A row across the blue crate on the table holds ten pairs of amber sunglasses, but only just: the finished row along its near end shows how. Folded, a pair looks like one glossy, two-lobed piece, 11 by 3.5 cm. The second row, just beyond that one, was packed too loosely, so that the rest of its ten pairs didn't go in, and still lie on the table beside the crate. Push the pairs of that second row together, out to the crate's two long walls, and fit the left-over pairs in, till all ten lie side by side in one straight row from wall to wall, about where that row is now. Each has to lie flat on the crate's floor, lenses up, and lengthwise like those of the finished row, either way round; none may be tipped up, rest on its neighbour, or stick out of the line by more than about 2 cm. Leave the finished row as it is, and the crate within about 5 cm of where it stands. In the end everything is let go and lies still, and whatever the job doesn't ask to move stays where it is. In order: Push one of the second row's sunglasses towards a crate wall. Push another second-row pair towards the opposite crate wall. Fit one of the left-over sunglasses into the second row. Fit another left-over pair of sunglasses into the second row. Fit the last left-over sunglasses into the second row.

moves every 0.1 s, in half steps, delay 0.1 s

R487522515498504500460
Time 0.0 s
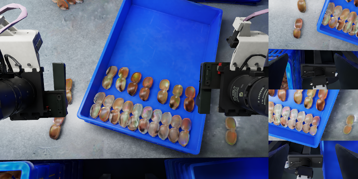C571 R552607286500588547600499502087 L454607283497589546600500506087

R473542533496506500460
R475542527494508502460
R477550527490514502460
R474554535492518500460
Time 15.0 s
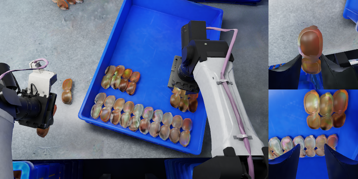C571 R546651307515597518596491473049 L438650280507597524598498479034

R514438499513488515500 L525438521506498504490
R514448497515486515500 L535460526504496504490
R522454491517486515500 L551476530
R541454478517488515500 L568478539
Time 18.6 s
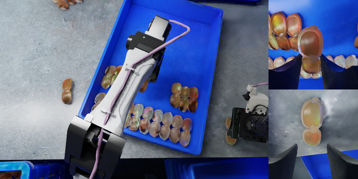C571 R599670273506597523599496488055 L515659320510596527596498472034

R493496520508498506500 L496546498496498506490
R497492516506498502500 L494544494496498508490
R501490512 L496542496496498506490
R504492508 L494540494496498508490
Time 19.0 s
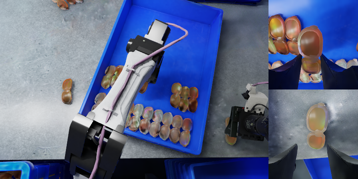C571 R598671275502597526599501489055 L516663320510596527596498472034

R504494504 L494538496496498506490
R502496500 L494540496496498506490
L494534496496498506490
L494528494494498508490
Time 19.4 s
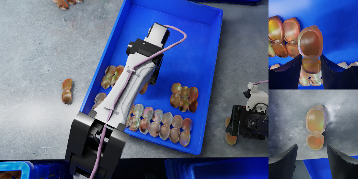C571 R598670276503596527599500489055 L516665320510596528596498472034

L494524496496498506490
L494522496496498506490
L494520496496498506490
L496520496496498506490
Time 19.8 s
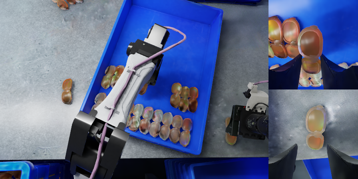C571 R598670276503596527599500489055 L516666320510596527596498472034

L496520496496498506490
L496512496
L496504498
hold
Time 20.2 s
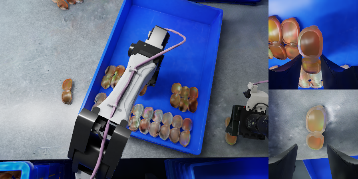C571 R598670276503596527599500489055 L515669320508596526596500472034

hold
hold
R506512498500504500500 L506510500
R512522499500506500500 L514522501500498498490
R510522498 L512522501
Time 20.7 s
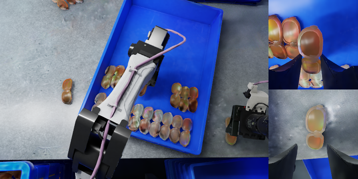C571 R598670276503596527599500489055 L515669320507596525596500473034

R504534494 L508526498
R500540492498504504500 L504524500
R497544488496504504500 L504524502
R489546481494504508500 L502522502
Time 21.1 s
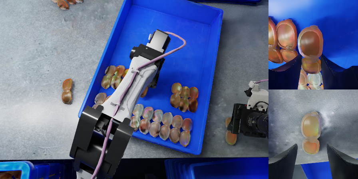C571 R601671278506595530599497489055 L516673319507596525596500474034

R489544481494504508500 L502518502
R489542481494504508500 L502516502
R489544481494504506500 L502518502
R489544481494504506500 L502520502
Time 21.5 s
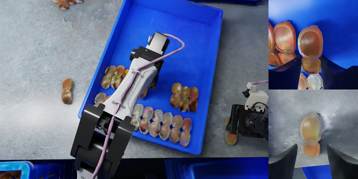C571 R601674278506595529599497489055 L516675319507596525596500474034

R489540481494504508500 L502516500
R489534481494504508500 L502510502
R489530483494504508500 L502504502
R489528483494504506500 L504502504
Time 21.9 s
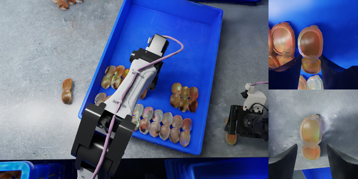C571 R600676278506596529599498489055 L516677319507597525596500474034

R489528483496504506500 L504502504
R489526483496504506500 L504502504
R491522486496504506500 L502502502
R496512490498504504500
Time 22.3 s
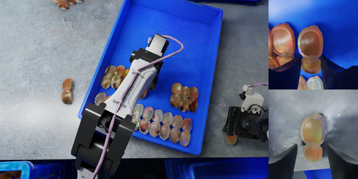C571 R599678277504596528599499488055 L516677320507596525596500474034

R500506494
hold
hold
hold
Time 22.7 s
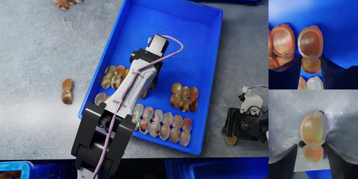C571 R599679276504596527599500487055 L516677320507596525596500474034

R500500500500500500467 L502500500500500500514
R500498500500500500467 L502500500500500500508
R500498502500500500481 L502500500500500500505
R500500502500500500490
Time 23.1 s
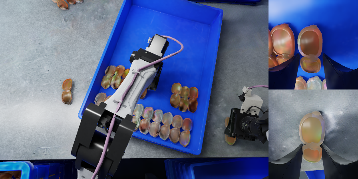C571 R599679276504596527599500487034 L516677320507596525596500474043

R500500500500500500490
R500500500500500500490
R500500502
R500496502 L500494502
R500492500 L500488502
R500464502 L500460502
R500438502 L500432504
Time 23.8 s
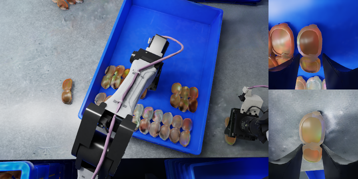C571 R599679275503596526599500486034 L516677319507597524596500474042

R508394510 L501388514506494498500
R519356525510504490490 L499358520510490496500
R510332536515504485490 L477344521512488495500
R496328542515506485490 L453344520514486495500
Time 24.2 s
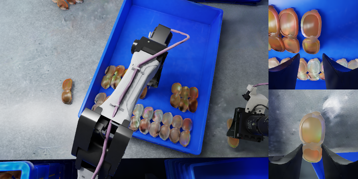C571 R596667273498598521599505485034 L516664317505598520597500475042

R474362545513504487490 L429374515514486497514
R460392548511504486490 L415396516516486495514
R450414544508506490490 L412408508514490497509
R465430532508506490490 L434420503512496497500
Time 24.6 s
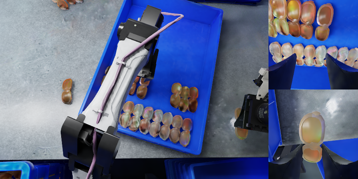C571 R591650279501597523599503484034 L506651318503598520599500483055

R460440536510506490490 L432430499514498497500
R448446540508506490490 L426438499514498497500
R434448545508506490490 L408442494512496497500
R448452538510506490490 L424450495510498496500
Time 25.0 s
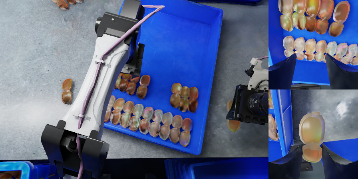C571 R583646285501597522599503483034 L495646318502598522599501488056

R450456536510508492490 L426460493508500498500
R446458538508508492490 L426466489508500498500
R434460545510508492490 L412468488508498496500
R446466538508508492490 L426464491510500496500
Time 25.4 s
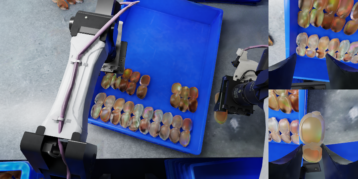C571 R573644290502597523598502482034 L482645318501598522600501492056

R448470538508510492490 L426464491510500498500
R446470544508510492490 L426466489510500498500
R436474551508508494490 L415466486510500498500
R450480542506506494490 L428466489510500498500
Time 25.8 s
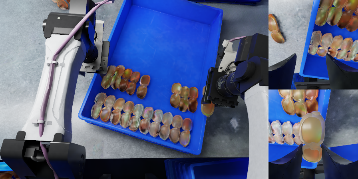C571 R562642296504597524598501480034 L470645317500598522600501496056

R450488540504508496490 L430468489510500498500
R446492544504508494490 L428472489510500498500
R434494549504508496490 L416474488510498498500
R448492540504506496490 L430472489510500498500
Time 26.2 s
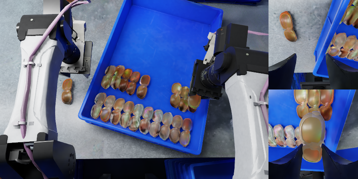C571 R552643301504597523598501479034 L457645316499597522600501499056

R454504538506508496490 L444494490510502498500
R454518540506508494490 L454518492508502498500
R444532546506506494490 L451536486506500498500
R457526532504506496490 L459520486506498498500
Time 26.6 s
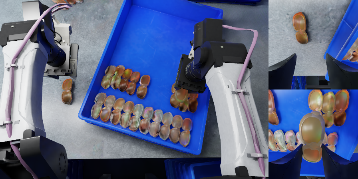C571 R544647307505597524597501477034 L447650316499597524600501502056

R471538521502506496490 L473524487506498498500
R481550515502506496490 L482530495508498500500
R482562507498506494490 L488538491506498498500
R480562501496504494490 L486530489506498498500
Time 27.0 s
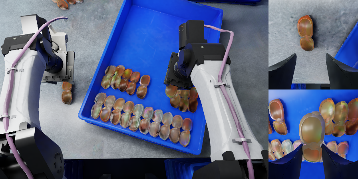C571 R538654312506596527597501474034 L443660315498597524600501505056

R486540499498502496490 L486510491506498500500
R494528500 L490506494506498500500
R498526502 L492504498506498500500
R498528500 L492504496506496500500
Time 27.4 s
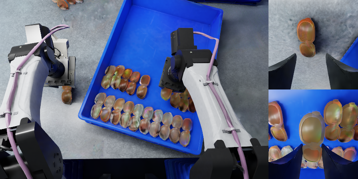C571 R536661312506596526596501473034 L442667315498597524600501505056

R498526498498500494490 L492502496504496500500
R498522496 L492502496
R498520498 L492502498
R496520498 L492504498
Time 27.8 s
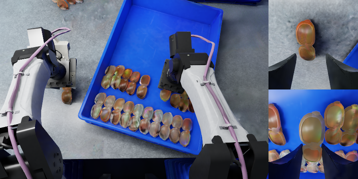C571 R536665312507596526596501472034 L442669315498597525600501506056

R496520500498500496490 L492506496504496500500
R496516500 L492504496
R498510500 L492500494
R498506498 L492492496
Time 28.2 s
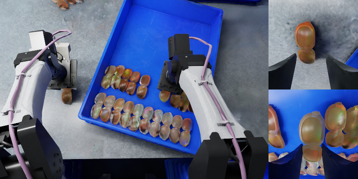C571 R536667312507597525596500472034 L442672315498597526600501507056

R498504500 L492490498
L492492498
L492492498
L492490498
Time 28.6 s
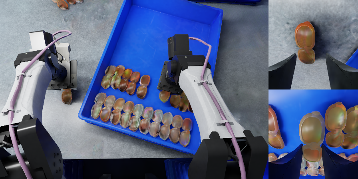C571 R536668312507597525596500472034 L442672314498597525600500507056

L494490498
L496488500
L500488502
L500486504
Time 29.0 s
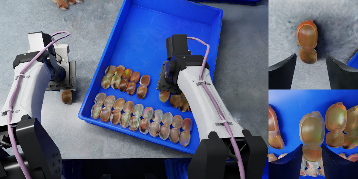C571 R536668312508597525596499472034 L442672314498597525600500508056

L500488502
L500492502
hold
hold
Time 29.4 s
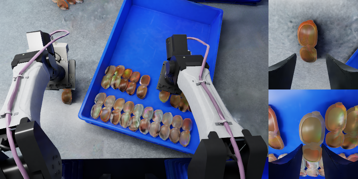C571 R536668312509596525596499472034 L441671314497596527600501508056

hold
R502510498 L492512500
R506522498500496500490 L486522499
R506518496 L488524497
R506520494 L496532494
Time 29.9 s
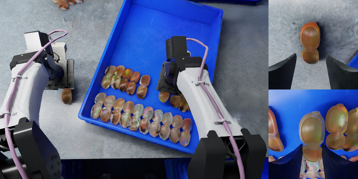C571 R536670312509596525596499472034 L440671315496596528600501509056

R504520498 L502536496494504498500
R504520498 L504538494494504498500
R504518498 L502542494494504498500
R504512498 L504542492492504498500
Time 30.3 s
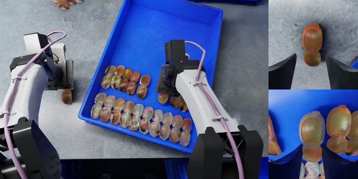C571 R536674312509596525596499472034 L439673315496595530600501510056

R504512498 L504542492492504496500
R504514498 L504546492492504498500
R504516498 L504550490490504498500
R504510498 L505546488490504498500
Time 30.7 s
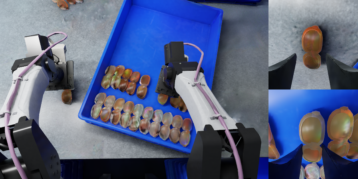C571 R536676312509596525596499472034 L439674315496595531600501510056

R504504498 L504542490490504498500
R504500500 L504538490490504498500
R504500500 L502536492490504498500
R506500500 L502536492490504498500
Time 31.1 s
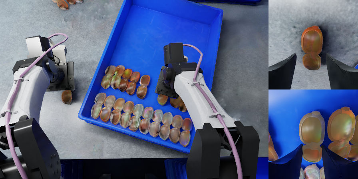C571 R536677311509596525596499472034 L439675315496595530600501510056

R504500500 L504536492490504498500
L502528494492502498500
L502512498
hold
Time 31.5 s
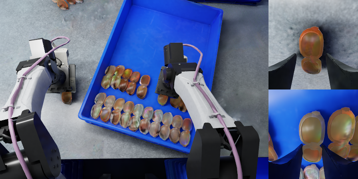C571 R536677311509596525596498474034 L439680314497596526600500509056

hold
hold
R500498500500500502514 L500498502500500500468
R500500500500500502508 L500498502500500500468
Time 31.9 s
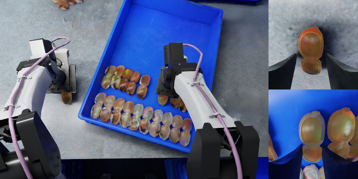C571 R536677311508596525597498474035 L439680314497597526600500508049

L500498502502500500480
L500498502502500500490
L500498502502500500490
L500498502502500500490
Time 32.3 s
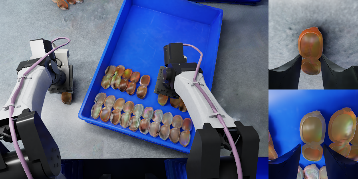C571 R536677311508597525597499475042 L440680314498597526600500508034

hold
R502494500 L500494502
R500488500 L500490502
R500462500 L500462502
R500436502 L500434502
R501392514508500498500 L498388508504504502490
R503354526518502499500 L495352520510508502490
R521334521524502499500 L507328526516512505490
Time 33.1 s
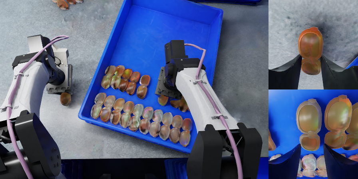C571 R536672308508598517597496475042 L441673311500598519600498508034

R537324514528502497500 L519320527520514505490
R566342495526502497514 L553340522518514505490
R585364480524500497514 L587362522516514505490
R589402472520498497509 L603408517514512503490
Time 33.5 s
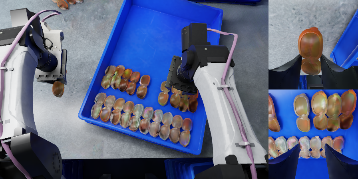C571 R544650307509597523596498472051 L444650313501598521600499501034

R581428474518494497500 L598440512512506503490
R569446471516492497500 L586462504508502502490
R547462472510492498500 L560466501508498504490
R547470468508492498500 L562466501508498504490
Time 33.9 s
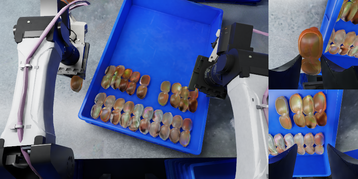C571 R559642303511595530595498470055 L461644315504597523600498492034

R554476466508494498500 L568466501508498504490
R566476461510494498500 L580466502510500504490
R551474470512494497500 L564466503510498504490
R549472472512492497500 L564468503510498504490
